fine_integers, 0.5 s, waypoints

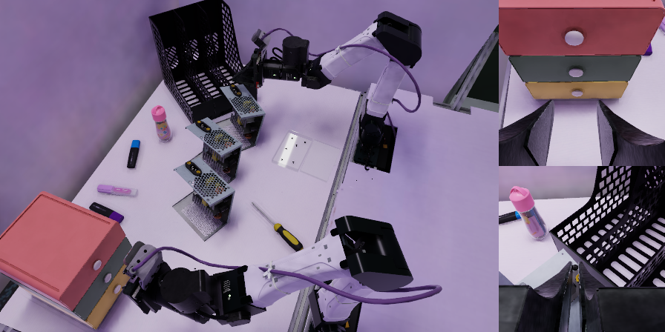R 445 -249 188, 99 15 -5, 14 -98 -15, 5. L 404 421 201, 98 -7 -18, -7 -100 0, 38. Camera 84 595 942, 21 -57 -80, -94 -35 0
44538,-24934,18757,-21402,103,-20073,521,40436,42098,20120,23769,-829,19792,3810

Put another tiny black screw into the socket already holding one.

44799,-24834,16573,-21909,131,-19572,54,40408,42068,20097,23702,-851,19911,3770
